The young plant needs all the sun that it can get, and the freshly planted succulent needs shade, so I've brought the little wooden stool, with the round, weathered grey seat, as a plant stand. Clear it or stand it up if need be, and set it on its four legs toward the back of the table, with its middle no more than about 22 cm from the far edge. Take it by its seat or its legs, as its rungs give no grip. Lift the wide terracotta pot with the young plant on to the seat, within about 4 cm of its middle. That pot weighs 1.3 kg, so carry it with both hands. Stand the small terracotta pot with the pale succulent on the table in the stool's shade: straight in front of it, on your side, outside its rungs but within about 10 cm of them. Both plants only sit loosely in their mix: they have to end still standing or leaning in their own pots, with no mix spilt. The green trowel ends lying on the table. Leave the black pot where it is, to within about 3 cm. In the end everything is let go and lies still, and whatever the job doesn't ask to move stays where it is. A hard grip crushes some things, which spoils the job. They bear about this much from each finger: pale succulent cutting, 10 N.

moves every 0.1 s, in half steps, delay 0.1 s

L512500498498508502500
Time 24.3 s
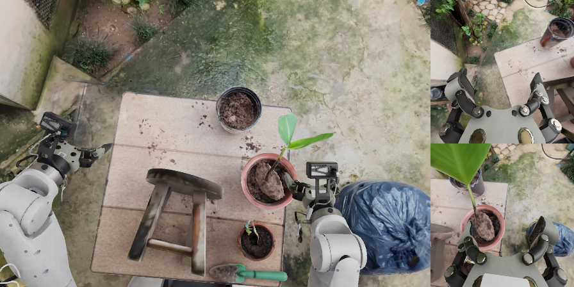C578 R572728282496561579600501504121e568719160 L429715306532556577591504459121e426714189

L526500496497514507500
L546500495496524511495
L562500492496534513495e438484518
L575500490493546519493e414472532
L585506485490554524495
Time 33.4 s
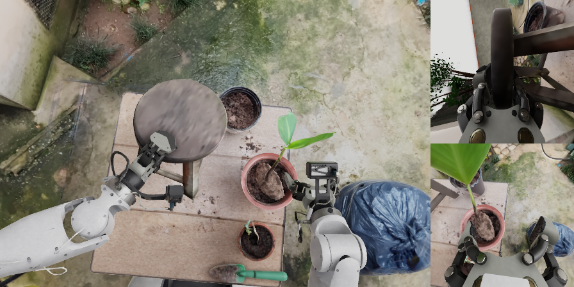C578 R572728282496561579600501504121e568719160 L481704299561515578493599486032e378660219

L477544495524490488490e518556497
L481538495521490489490
L490518498519494489490
L497514494513498492490
L503504493507500495490
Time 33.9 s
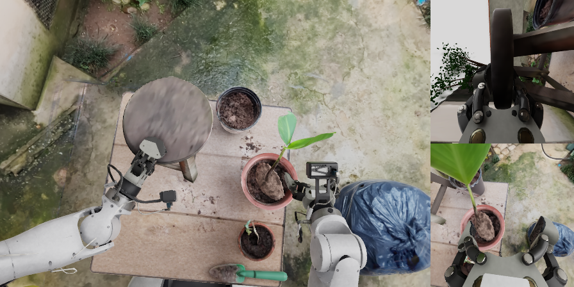C578 R572728282496561579600501504121e568719160 L475714299554495584502600505032e381670219

L503494495
L505488495
L506488497
L506488497
L506488497
L506490497
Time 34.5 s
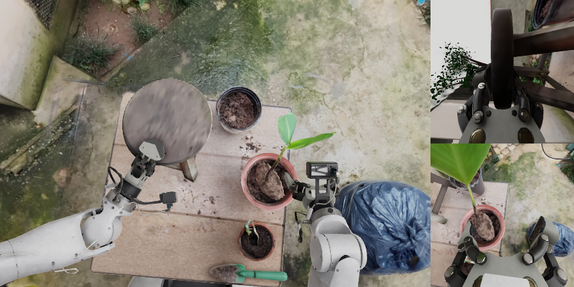C578 R572728282496561579600501504121e568719160 L474714298554493584503600506033e382672219

L504494497
L504496497
L502496500
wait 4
L500504500
L500510500498500502490
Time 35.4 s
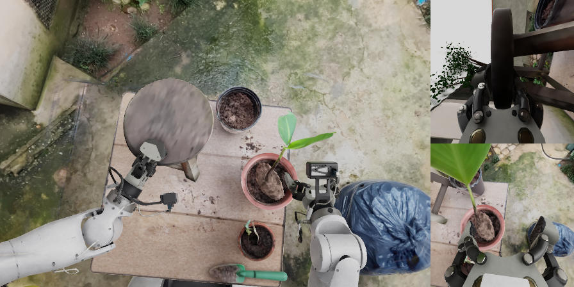C578 R572728282496561579600501504121e568719160 L475714298554492584504600507033e382672219

L498522500494500503490
L498532502493500505490
L496536503495498505490
L496534501
L498528498
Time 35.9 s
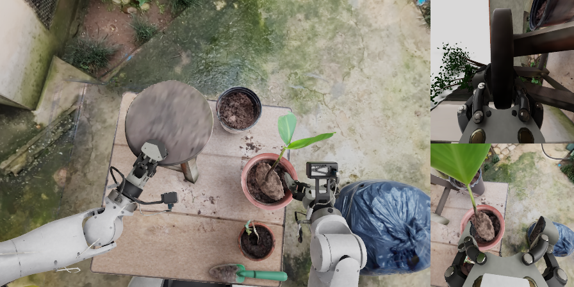C578 R572728282496561579600501504121e568719160 L475718298554495584502600504033e383673220

L500520498
L500510498
L498506498
L498506500
L498506500
L498506498
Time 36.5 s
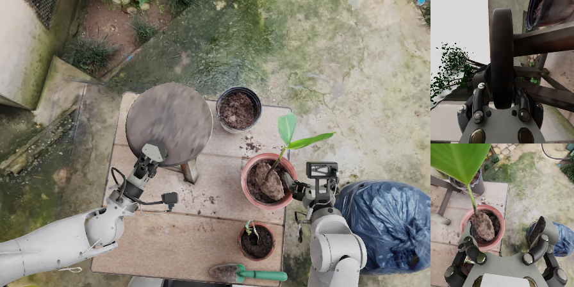C578 R572728282496561579600501504121e568719160 L475721298554496584502600504033e384674220

L500504498
hold
hold
hold
L500500500498500502540
L500500500498500502540
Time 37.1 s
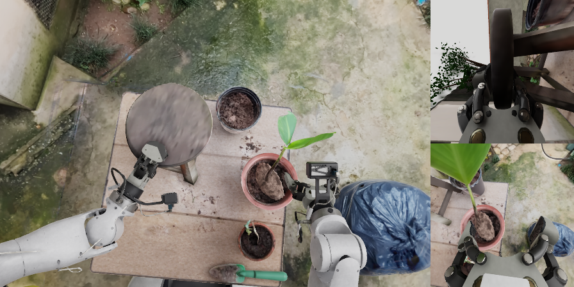C578 R572728282496561579600501504121e568719160 L475721298554496584502600504036e384674220

L498504500498500502540
L494516499496500503521
L494516499496498503507
L496512499
L497512496
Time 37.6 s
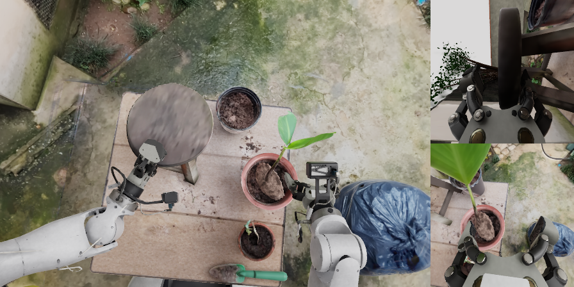C578 R572728282496561579600501504121e568719160 L475720299554495584502600505079e384674220

L499510496
L499508496
R500512490501502504487 L492504487
R499522480503504508487 L486502478
R496538464504506512472 L476502463
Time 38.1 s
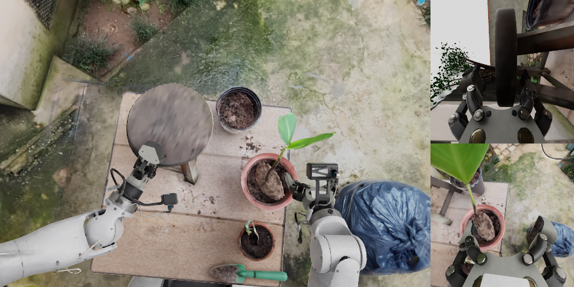C578 R572729281496560580600503503114e567718157 L474721297554496584501600504079e383674219

R495546456503510518478 L468502452
R496554448502518526463 L469506442496500499500
R496554446503522530473 L472506438491498495500
R494550450501526534467 L495510442484496488500
R496544458500528536479 L517514451477494481500e497514478
